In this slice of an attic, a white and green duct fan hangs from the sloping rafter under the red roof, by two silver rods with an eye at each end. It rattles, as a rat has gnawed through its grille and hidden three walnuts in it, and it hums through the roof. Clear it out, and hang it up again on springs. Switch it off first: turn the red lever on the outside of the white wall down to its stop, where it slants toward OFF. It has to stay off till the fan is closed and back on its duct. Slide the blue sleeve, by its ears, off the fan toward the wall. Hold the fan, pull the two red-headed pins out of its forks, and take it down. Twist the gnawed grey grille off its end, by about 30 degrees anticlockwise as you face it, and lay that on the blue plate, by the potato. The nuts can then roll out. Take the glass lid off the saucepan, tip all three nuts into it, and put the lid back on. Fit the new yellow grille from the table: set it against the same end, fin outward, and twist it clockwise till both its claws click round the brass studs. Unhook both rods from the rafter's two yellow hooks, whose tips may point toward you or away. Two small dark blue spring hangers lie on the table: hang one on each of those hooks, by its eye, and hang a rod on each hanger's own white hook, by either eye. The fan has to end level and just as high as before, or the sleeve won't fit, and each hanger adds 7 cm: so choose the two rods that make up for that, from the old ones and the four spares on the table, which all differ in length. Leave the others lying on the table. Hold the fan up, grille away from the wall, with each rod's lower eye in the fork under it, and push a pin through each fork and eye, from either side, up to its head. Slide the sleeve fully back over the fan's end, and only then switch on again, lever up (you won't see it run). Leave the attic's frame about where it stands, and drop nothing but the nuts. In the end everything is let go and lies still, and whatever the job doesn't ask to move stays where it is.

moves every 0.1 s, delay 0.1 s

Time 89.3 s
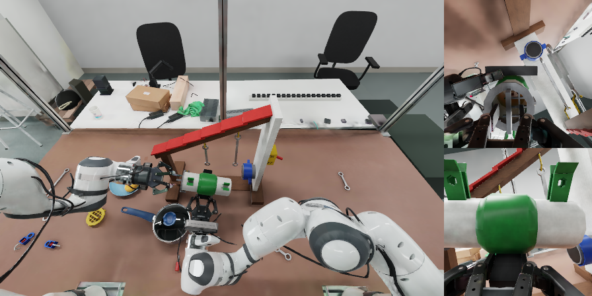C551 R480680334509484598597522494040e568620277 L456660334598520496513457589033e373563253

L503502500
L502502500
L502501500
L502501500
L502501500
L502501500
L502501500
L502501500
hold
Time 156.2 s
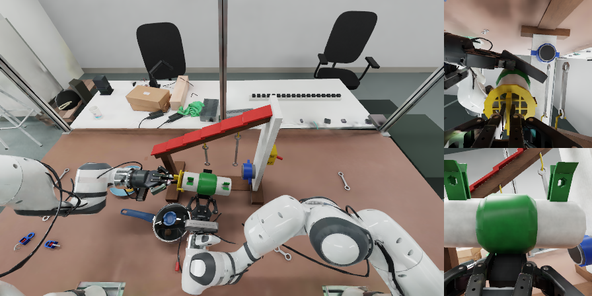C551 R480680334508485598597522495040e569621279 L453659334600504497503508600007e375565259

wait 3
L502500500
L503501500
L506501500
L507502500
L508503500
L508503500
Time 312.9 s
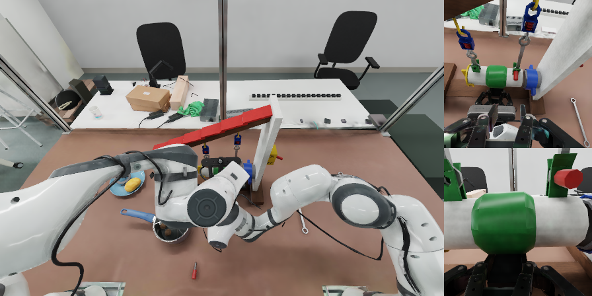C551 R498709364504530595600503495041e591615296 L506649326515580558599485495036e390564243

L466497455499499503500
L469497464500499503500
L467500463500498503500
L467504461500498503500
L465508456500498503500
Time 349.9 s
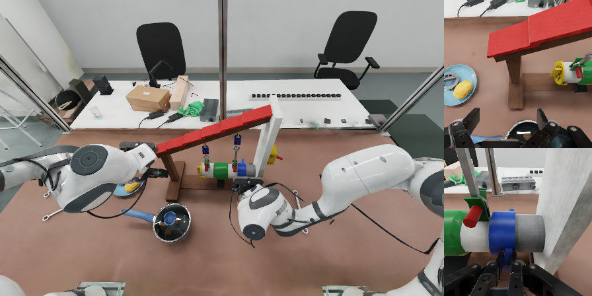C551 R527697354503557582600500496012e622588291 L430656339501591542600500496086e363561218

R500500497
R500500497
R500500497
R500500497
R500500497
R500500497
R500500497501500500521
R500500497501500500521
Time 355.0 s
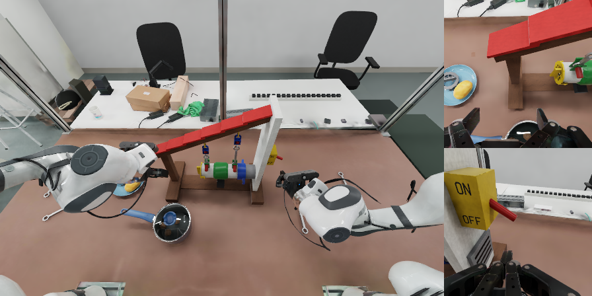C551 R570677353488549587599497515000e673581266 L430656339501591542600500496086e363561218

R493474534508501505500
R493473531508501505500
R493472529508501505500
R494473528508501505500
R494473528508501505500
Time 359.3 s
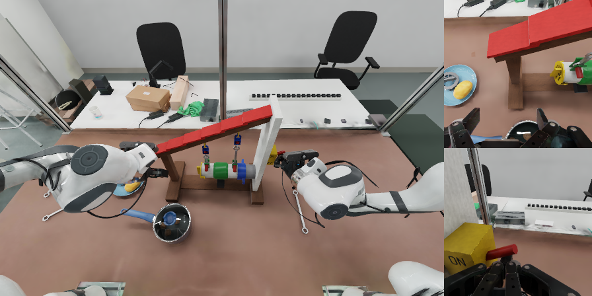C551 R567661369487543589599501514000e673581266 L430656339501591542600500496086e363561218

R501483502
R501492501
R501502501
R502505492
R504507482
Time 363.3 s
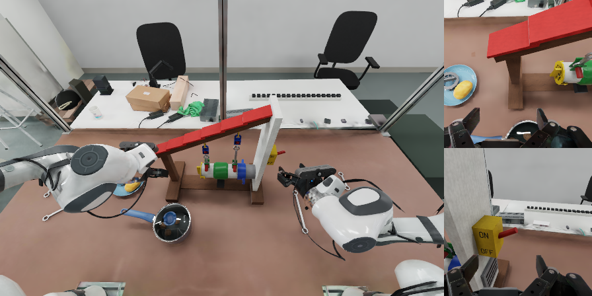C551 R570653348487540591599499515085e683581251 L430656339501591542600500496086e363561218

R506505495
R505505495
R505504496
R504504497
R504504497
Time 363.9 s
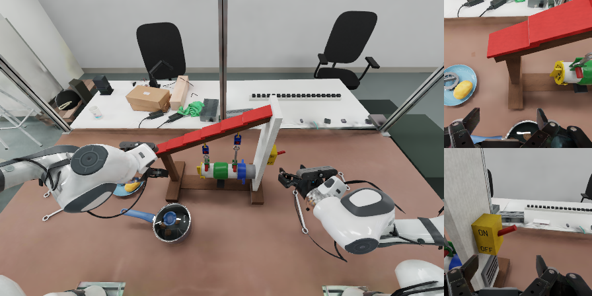C551 R571654347486541590599500515085e684582251 L430656339501591542600500496086e363561218

done
